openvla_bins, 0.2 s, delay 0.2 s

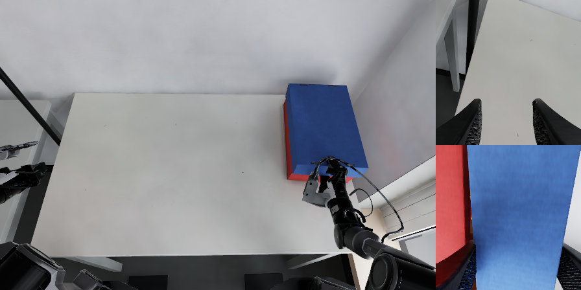R 327 70 819, 7 -67 74, 1 -74 -67, 65. L -481 66 723, 7 -33 94, 96 -24 -15, 44. Camera 850, 3 -48 -87

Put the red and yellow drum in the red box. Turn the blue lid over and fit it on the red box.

127 131 132 130 129 128 161 128 128 128 128 128 128 123
